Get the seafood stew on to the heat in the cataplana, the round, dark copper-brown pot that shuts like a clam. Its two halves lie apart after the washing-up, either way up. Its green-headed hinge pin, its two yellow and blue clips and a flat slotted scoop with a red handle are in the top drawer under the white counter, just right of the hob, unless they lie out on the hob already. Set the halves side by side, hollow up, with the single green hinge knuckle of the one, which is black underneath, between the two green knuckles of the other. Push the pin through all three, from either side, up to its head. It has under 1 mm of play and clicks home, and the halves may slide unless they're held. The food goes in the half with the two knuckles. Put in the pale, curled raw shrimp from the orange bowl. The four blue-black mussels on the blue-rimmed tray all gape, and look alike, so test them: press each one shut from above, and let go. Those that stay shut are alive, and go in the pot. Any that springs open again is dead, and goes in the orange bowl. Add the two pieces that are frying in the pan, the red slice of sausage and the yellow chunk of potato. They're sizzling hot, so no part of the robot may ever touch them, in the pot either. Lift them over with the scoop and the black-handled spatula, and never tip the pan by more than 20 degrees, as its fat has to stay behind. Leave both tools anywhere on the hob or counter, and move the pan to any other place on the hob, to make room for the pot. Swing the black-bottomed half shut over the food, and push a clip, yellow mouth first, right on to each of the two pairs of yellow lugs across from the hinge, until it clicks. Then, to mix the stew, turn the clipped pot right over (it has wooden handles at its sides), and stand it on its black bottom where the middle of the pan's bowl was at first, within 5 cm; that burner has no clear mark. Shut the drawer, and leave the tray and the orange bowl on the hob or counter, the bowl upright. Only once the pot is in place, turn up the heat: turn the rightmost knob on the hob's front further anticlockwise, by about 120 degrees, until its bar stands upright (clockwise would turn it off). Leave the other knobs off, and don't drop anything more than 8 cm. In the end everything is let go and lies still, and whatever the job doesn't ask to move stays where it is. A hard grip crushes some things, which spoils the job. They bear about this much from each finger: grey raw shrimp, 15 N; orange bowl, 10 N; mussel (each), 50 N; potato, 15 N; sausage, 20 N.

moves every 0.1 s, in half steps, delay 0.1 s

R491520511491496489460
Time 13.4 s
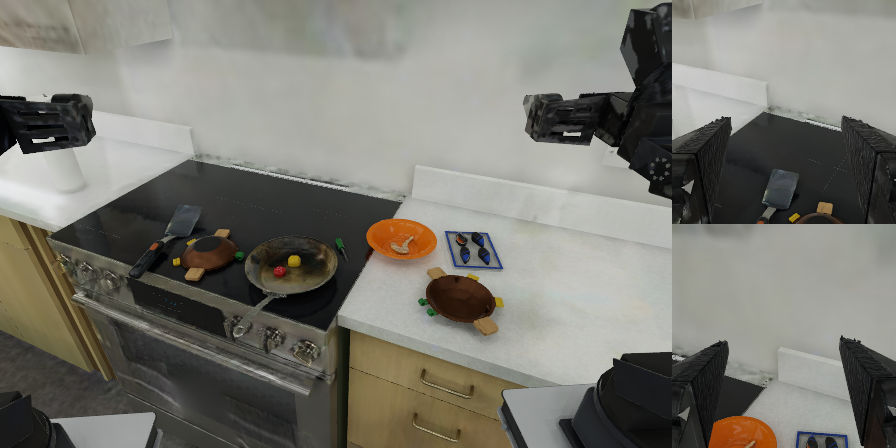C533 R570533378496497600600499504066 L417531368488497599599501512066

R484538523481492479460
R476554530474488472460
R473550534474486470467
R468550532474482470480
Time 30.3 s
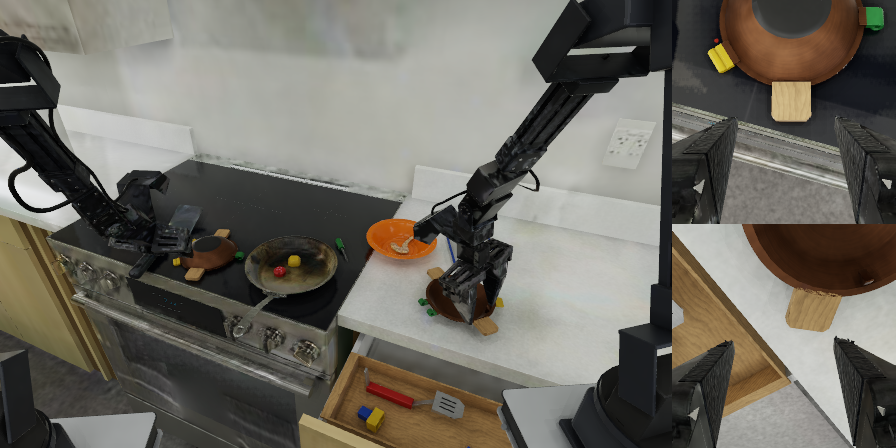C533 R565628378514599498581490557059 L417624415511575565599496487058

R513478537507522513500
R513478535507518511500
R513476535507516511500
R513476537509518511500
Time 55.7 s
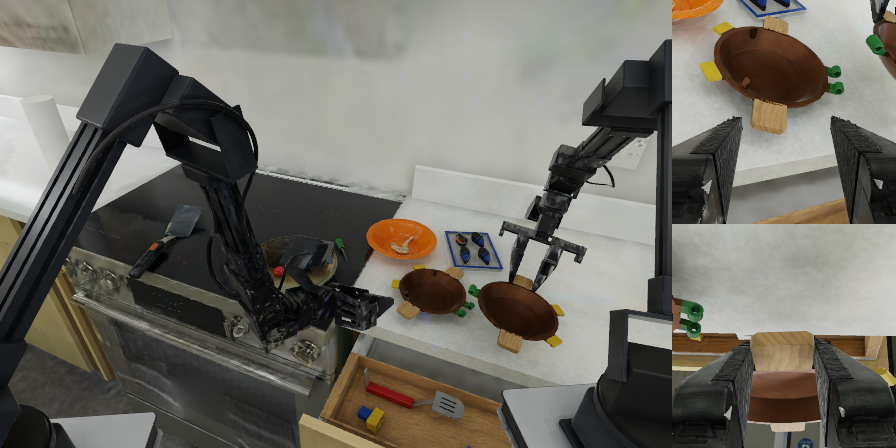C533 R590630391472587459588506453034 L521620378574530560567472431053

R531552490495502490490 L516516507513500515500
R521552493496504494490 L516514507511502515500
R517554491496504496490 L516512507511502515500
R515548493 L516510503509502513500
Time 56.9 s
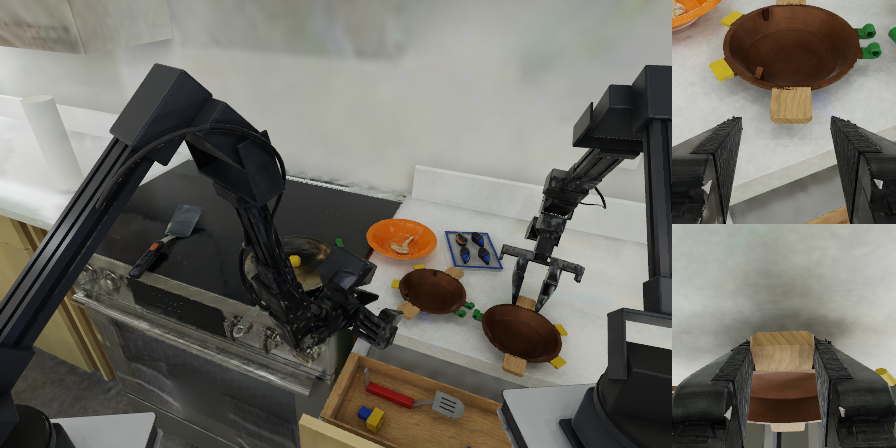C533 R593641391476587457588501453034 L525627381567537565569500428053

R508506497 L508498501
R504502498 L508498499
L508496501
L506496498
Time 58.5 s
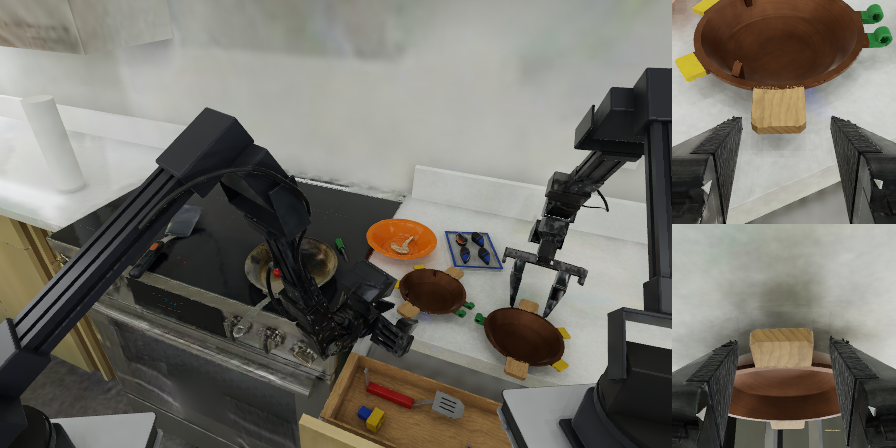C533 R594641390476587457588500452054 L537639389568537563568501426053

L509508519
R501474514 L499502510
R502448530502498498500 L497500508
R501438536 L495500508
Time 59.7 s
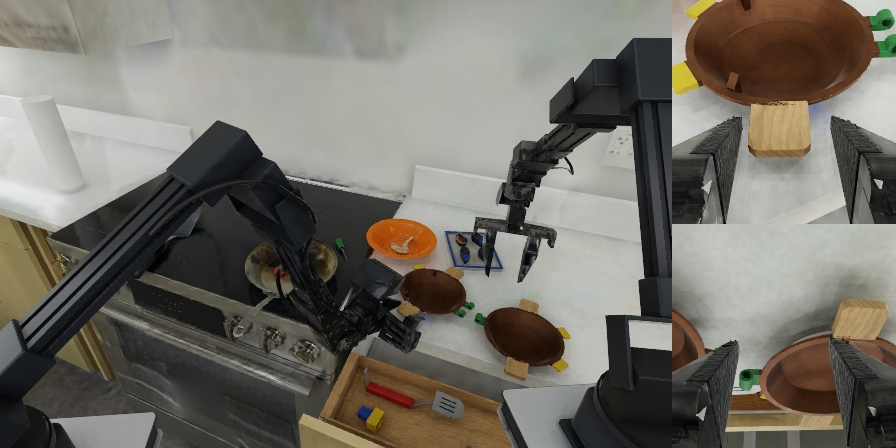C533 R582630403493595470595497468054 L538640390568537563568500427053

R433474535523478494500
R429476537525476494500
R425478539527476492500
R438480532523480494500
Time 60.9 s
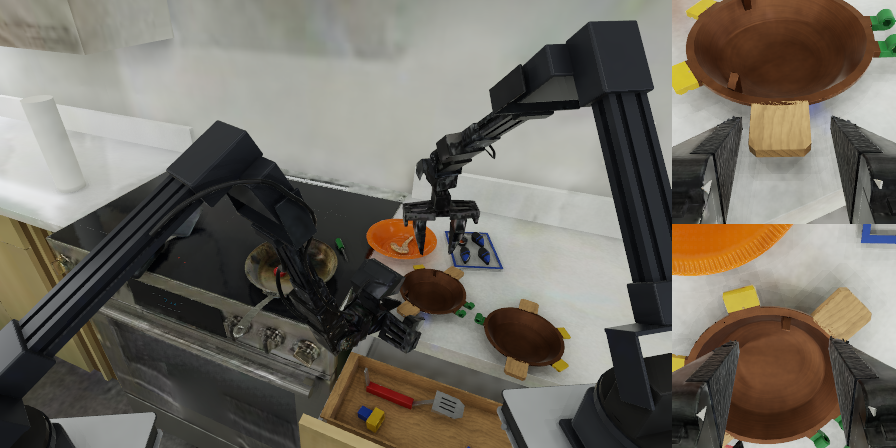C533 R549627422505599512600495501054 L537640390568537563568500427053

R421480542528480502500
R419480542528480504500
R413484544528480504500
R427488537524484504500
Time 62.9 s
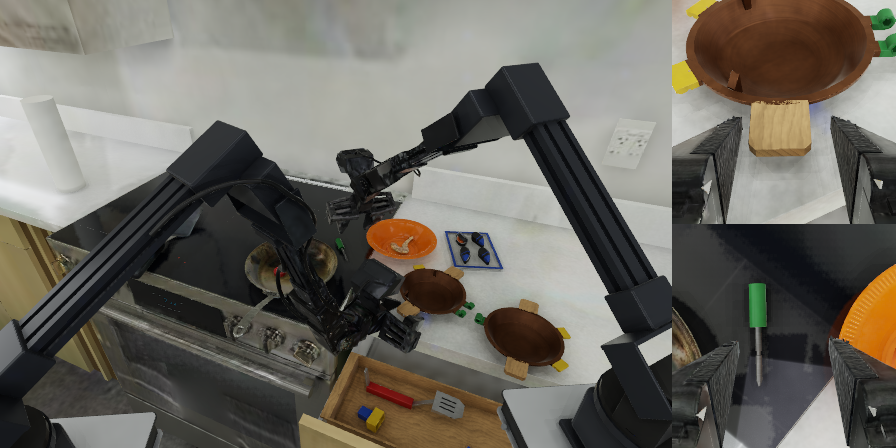C533 R509629445484583554596499529054 L537640390568537563568500427053

R464492503508492503500
R468492502506494502500
R474492500504496502500
R476490498
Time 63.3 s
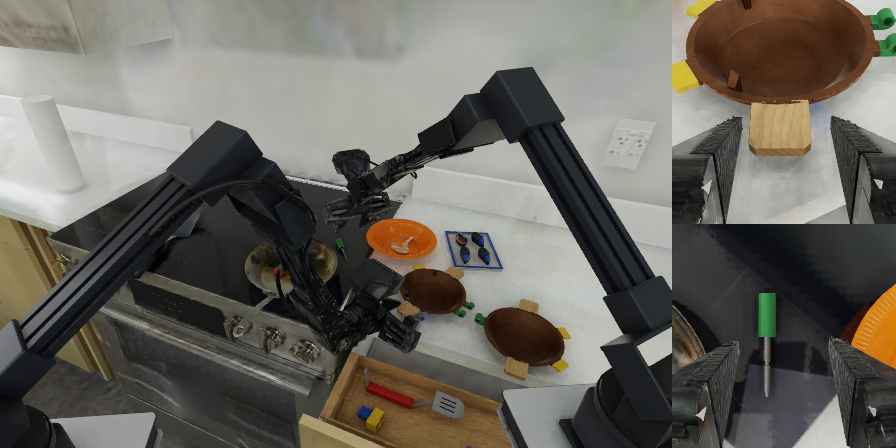C533 R507629446483581555595499530054 L537640390568537563568500427053

R478492496
R478492496
R476492496
R480492499
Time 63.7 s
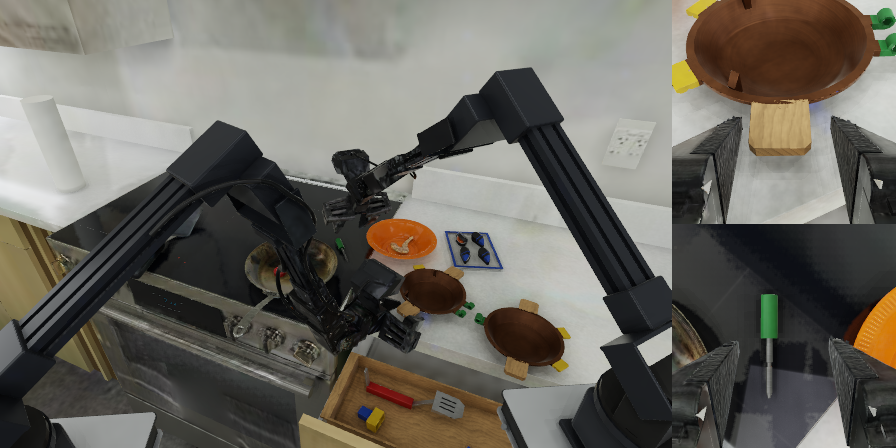C533 R505629446482581556595499531054 L537640390568537563568500427053

R488494499
R496494502
R500496502
R502496502
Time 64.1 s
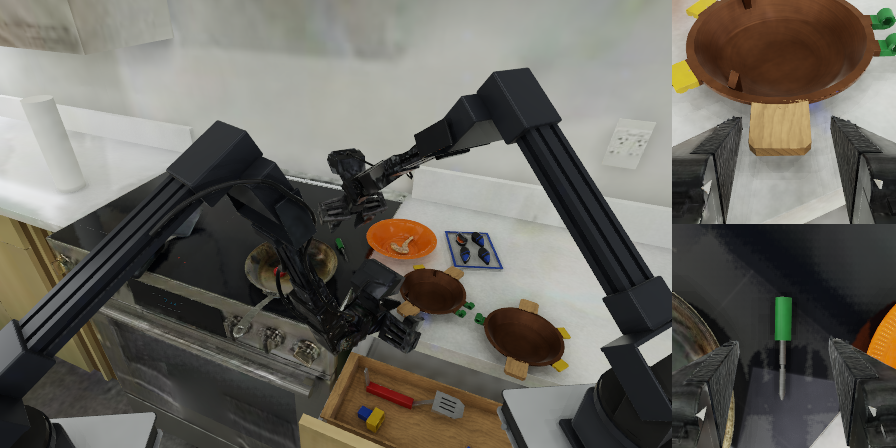C533 R504628446481581556595500532054 L537640390568537563568500427053

hold
R502496502
hold
R502496502
R502496502
R502496502
hold
hold
hold
hold
R500496502
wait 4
R496518502500502500479
R493534508500504500479
R495556514498506500488
R497570512498506500500
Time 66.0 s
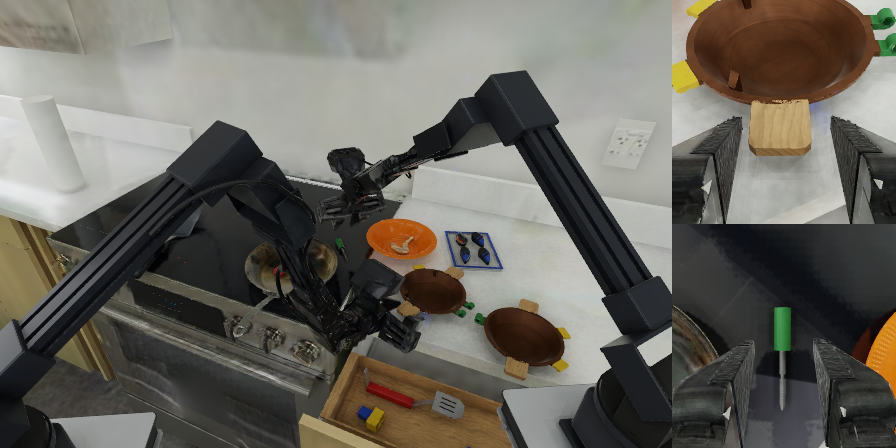C533 R503630448482580558595500530034 L537640390568537563568500427053

R499556508
R498550506
R495548510
R495548508
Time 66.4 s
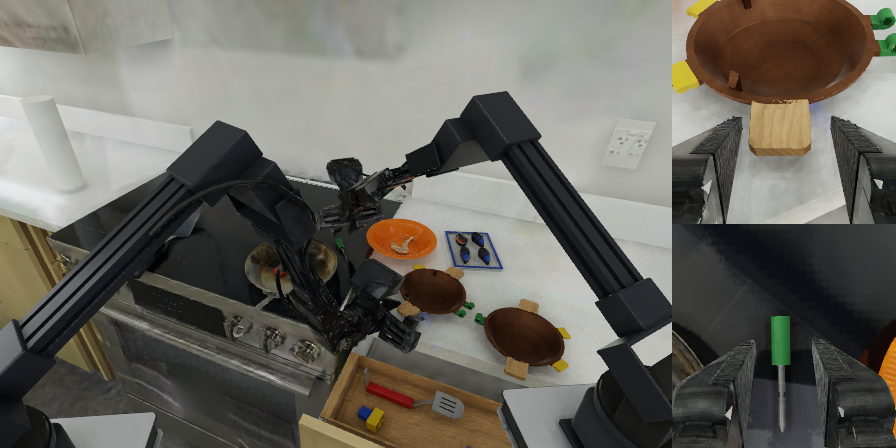C533 R503636451483579558596500528033 L537640390568537563568500427053

R498544504
R498538504
R498536502
R498536502
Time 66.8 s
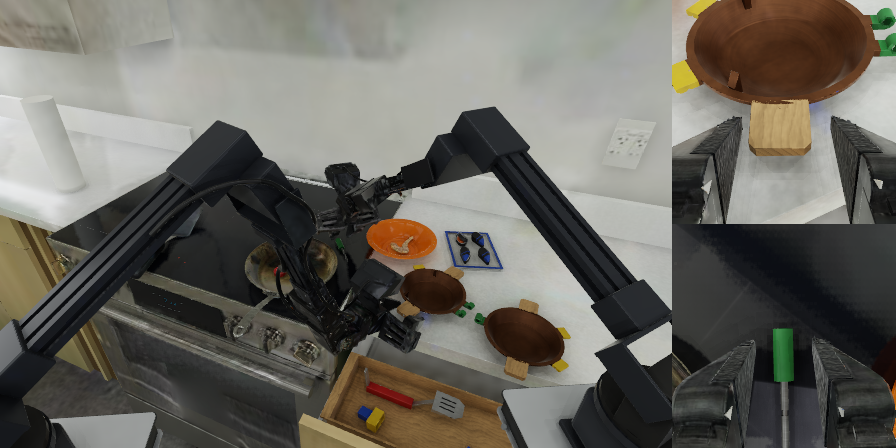C533 R501640453483579558596500528033 L537640390568537563568500427053

R498536502
R502534500
R500528496
R502524494
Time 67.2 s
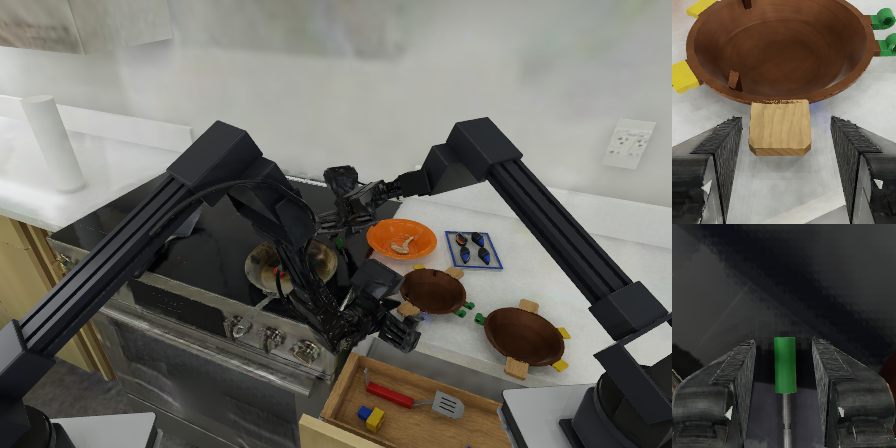C533 R501642454483579558596500528033 L537640390568537563568500427053

R502522494
R503522492
R503522492
R502518494
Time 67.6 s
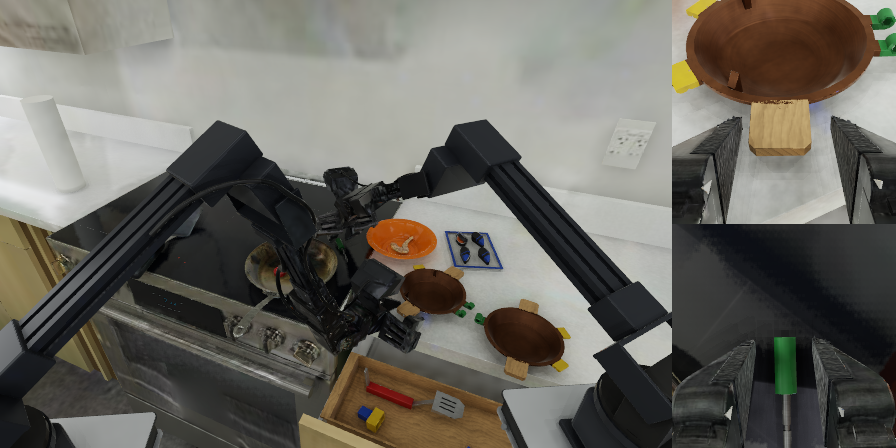C533 R501643454483580558596500528033 L537640390568537563568500427053

R500508496
R500504498
hold
hold
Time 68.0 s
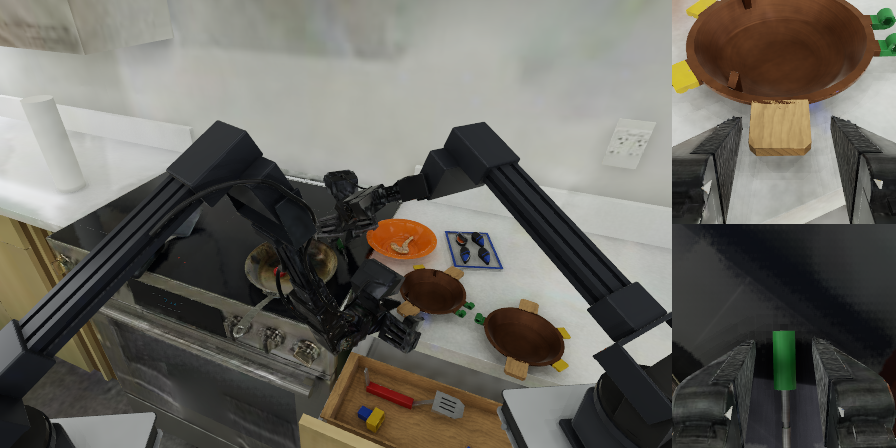C533 R501644453483580557596500528033 L537640390568537563568500427053

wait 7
R500500500500500498467 L500502502500500500460
R502500500500500500467 L500500500500500500460
R498500500500500500482 L500500500500500500461
R498500500500500500489 L500500500500500500466
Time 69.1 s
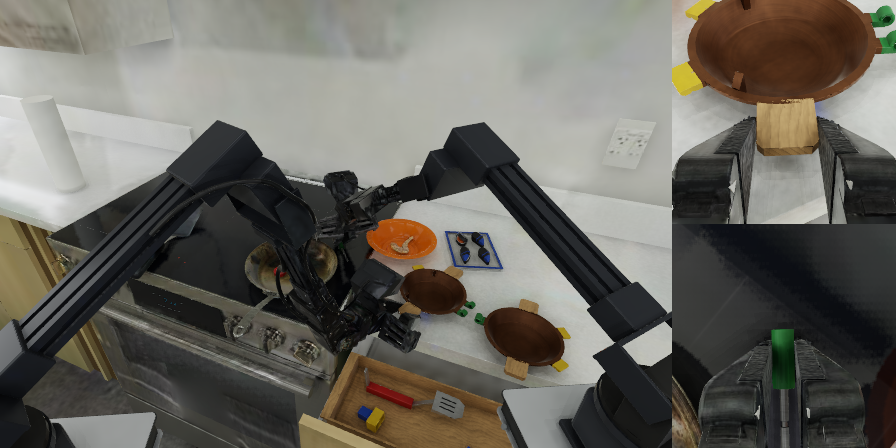C533 R501645453484580557596500528012 L537640390568537563568500427035

R502500500500500500489 L498500502500500500466
R500500498500500500489 L500500500500500500466
R500468500 L502498498
R502440500 L506498496
R500430500 L504498496
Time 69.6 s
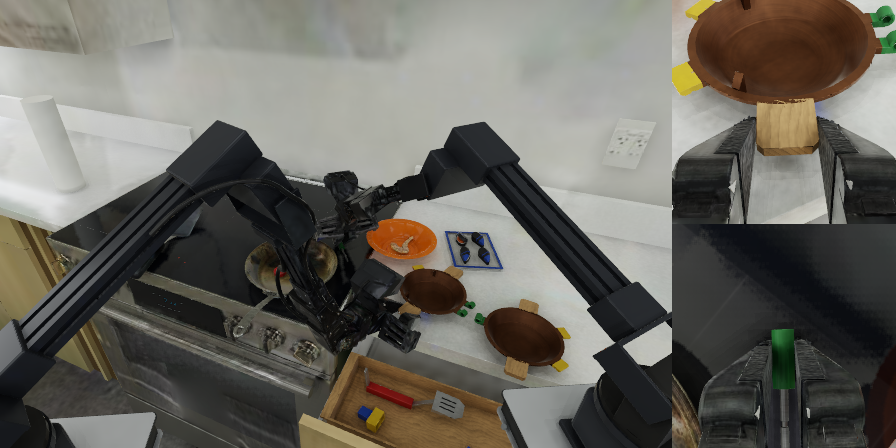C533 R502644452484581556596499528012 L537640390568537563568500427035

R510412497502500504490 L504498496
R527408490499502508490 L504498498
R525428492499502508490 L504498496
R543442487499506510490 L506498498
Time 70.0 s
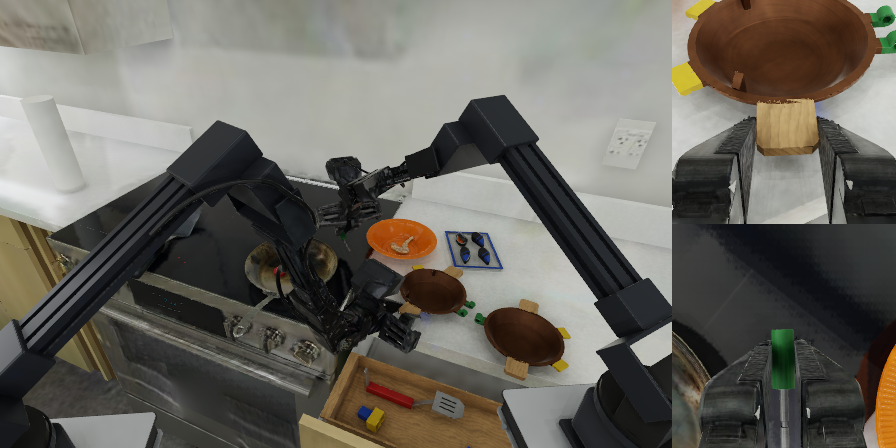C533 R504632450482581555596502528012 L537640390568537564568500427035

R560456474495508512490 L504498498
R568456469495510514490 L504498498
R576460469495514514490
R577468465495516514490
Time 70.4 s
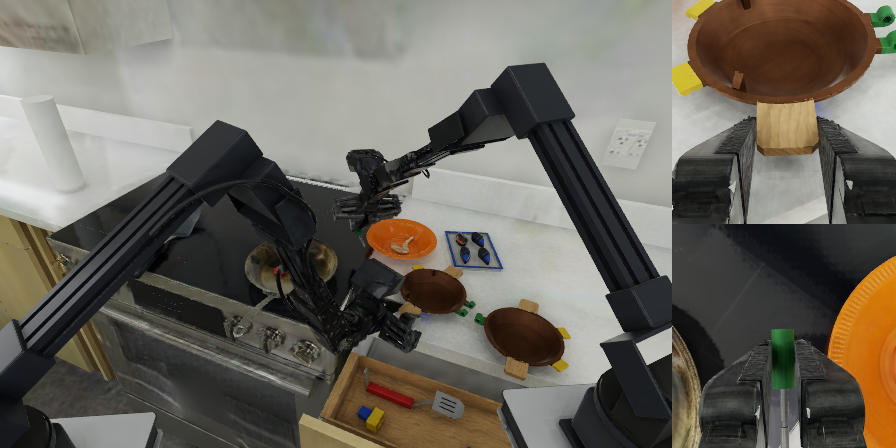C533 R515628445480583553597509523012 L537640390567537564569500427035

R575470465495516512490 L504498498
R575474463499518512490
R573478461501520510490
R562480468501518510490
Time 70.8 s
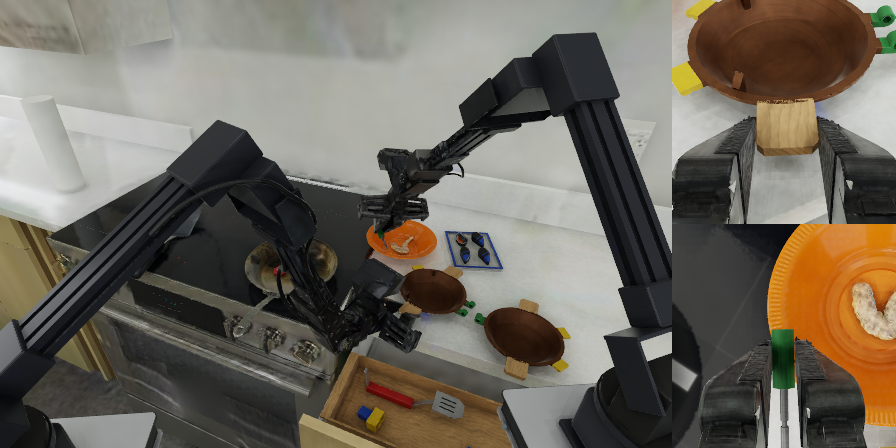C533 R527626438480583553598516513012 L537640390567537564569500427035

R565484467502520506490
R571488463500522506490
R575490461500522504490
R579492462500524502490
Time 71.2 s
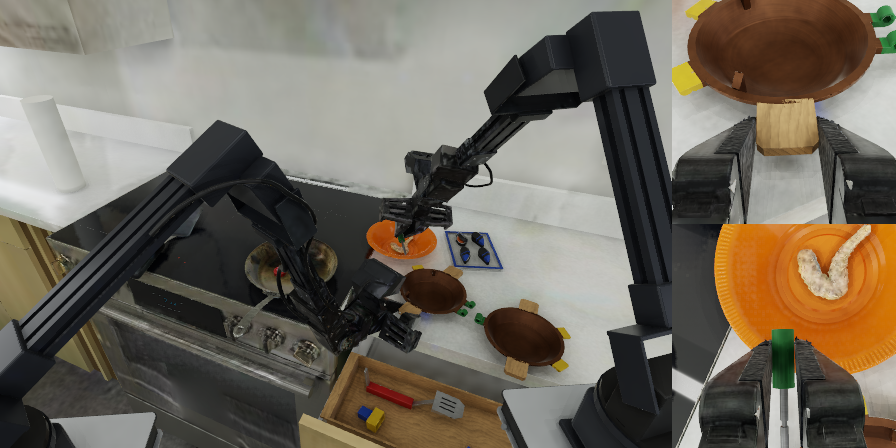C533 R539625432483582554598519502012 L537640390567537564569500427035

R581494460502526500490
R577498459502524498490
R577500457500526494490
R577502457499528492490
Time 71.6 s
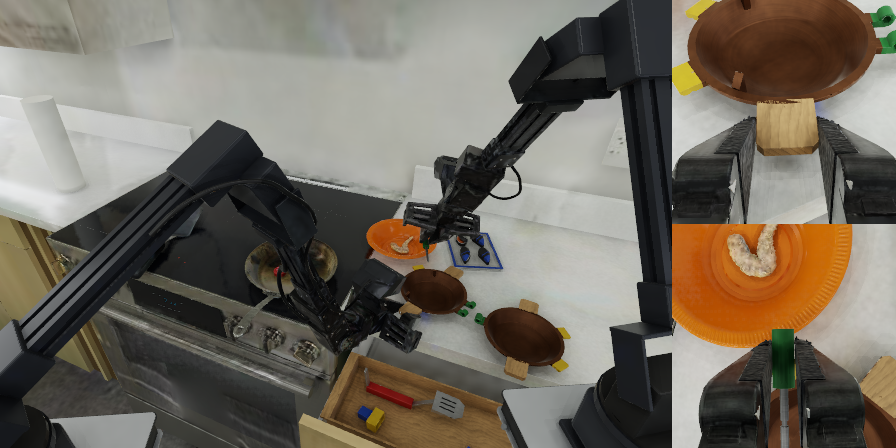C533 R551625425492582557598518489012 L538640390568537564569500427035

R569502461499526492490
R569506459496528494490
R573510455494528494490
R580512452493528491490
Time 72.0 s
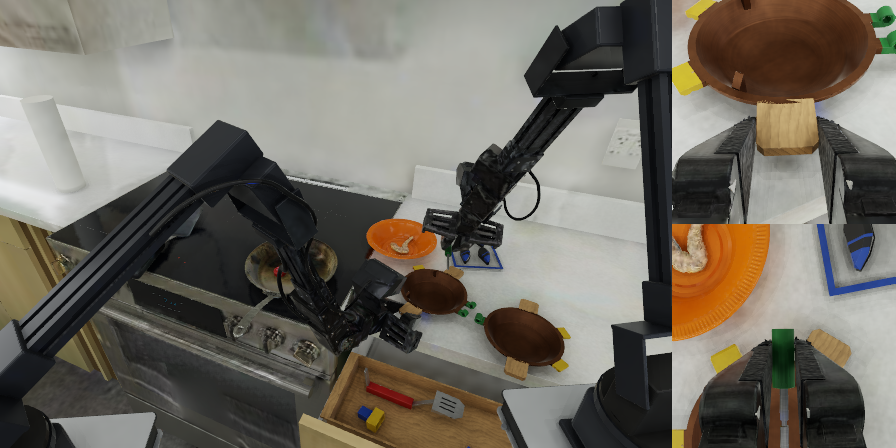C533 R565626419506582556596512473012 L538640390568537564569500427035

R557508466494520494490
R557514466492520493490
R559518460491520489490
R563524458491522489490
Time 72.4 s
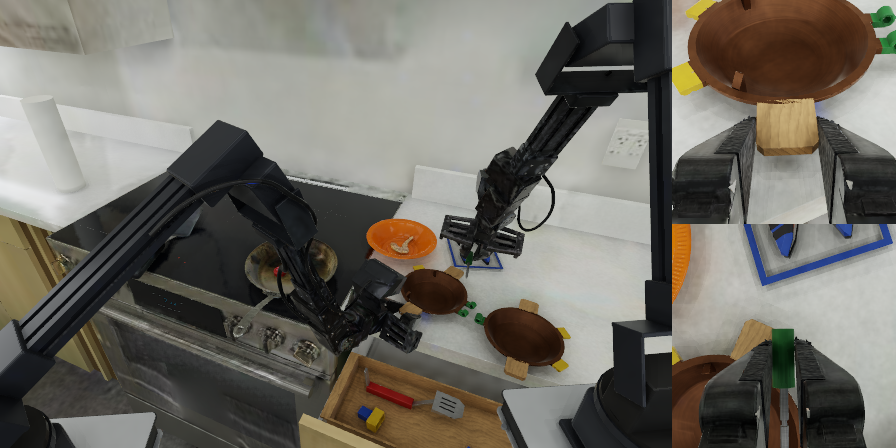C533 R573627415515583553593507463012 L538640390568537564568500427035

R549520465493518491490
R532530472492512495490
R520542473490506497490
R518546475490506497490
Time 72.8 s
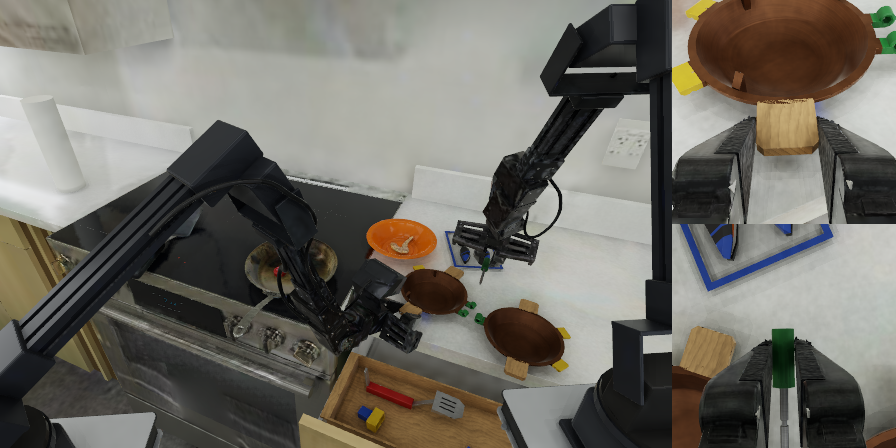C533 R579630412522584550590503456012 L538640390568537564568500427035

R516540479492504497490
R513532485494504498490
R513528489
R513526489
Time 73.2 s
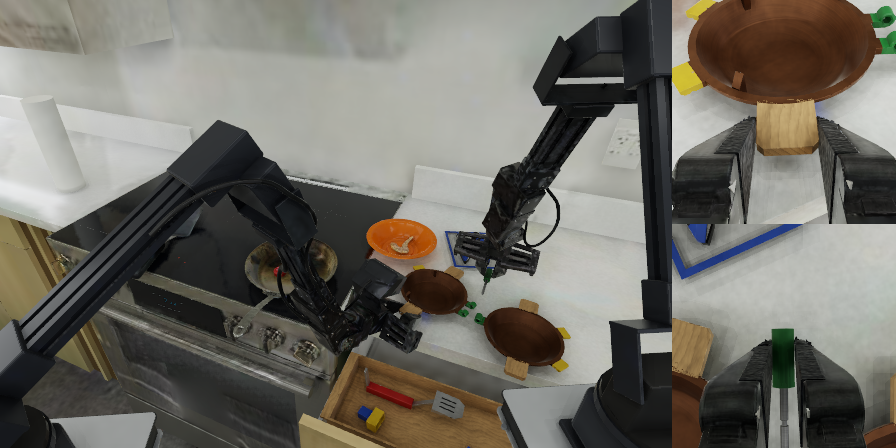C533 R580635410524585548589501454012 L538640390568537564568500427035

R511526489
R511528487496504500490
R511522489
R509518489
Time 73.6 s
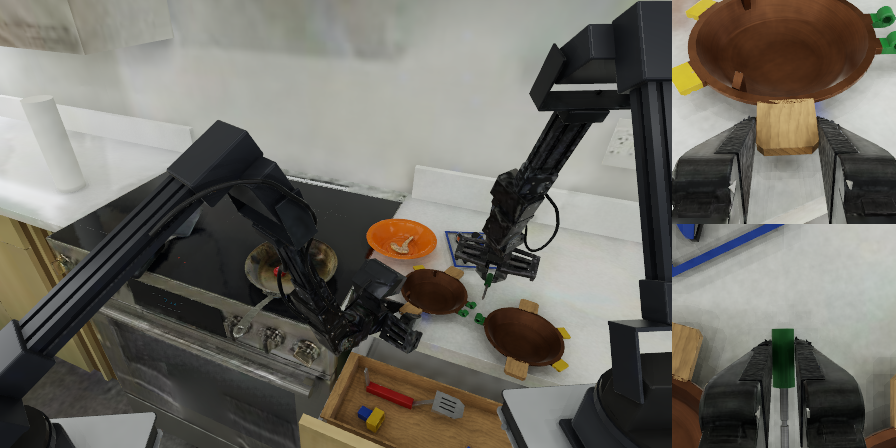C533 R581637410524585547588501453012 L538640390568537564568500427035

R507514490
R507512490
R507510490
R507512488
